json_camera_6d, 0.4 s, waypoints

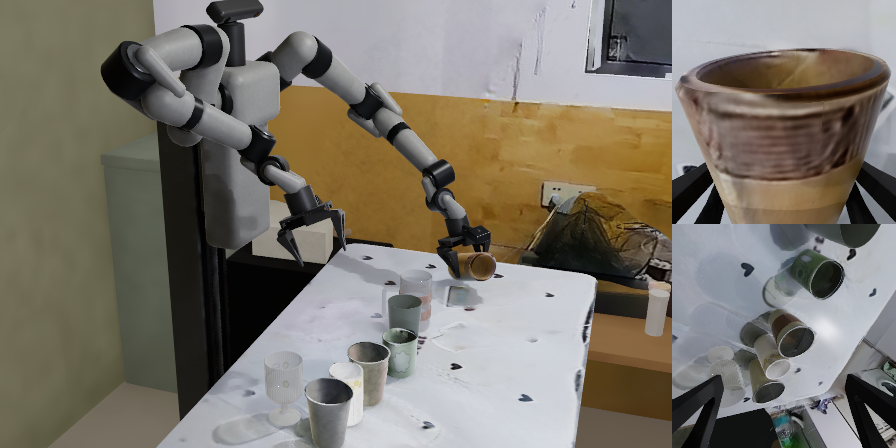R -28 57 1593, 37 93 9, 92 -35 -16, 89. L 333 111 1997, 28 95 11, -89 30 -33, 73. Base. Camera 857, 0 -94 -34
{"right": {"position": [-0.028, 0.057, 1.593], "rotation": [0.122, -0.139, 0.983, 0.923, -0.349, -0.163], "gripper": 0.089}, "left": {"position": [0.333, 0.111, 1.997], "rotation": [0.351, 0.002, -0.936, -0.893, 0.302, -0.334], "gripper": 0.073}, "base": [0.000, 0.000, 0.000]}

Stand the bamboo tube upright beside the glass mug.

{"right": {"position": [-0.028, 0.058, 1.593], "rotation": [0.122, -0.139, 0.983, 0.923, -0.349, -0.164], "gripper": 0.090}, "left": {"position": [0.286, 0.119, 1.969], "rotation": [0.260, -0.455, -0.852, -0.876, 0.260, -0.406], "gripper": 0.062}, "base": [0.000, 0.000, 0.000]}
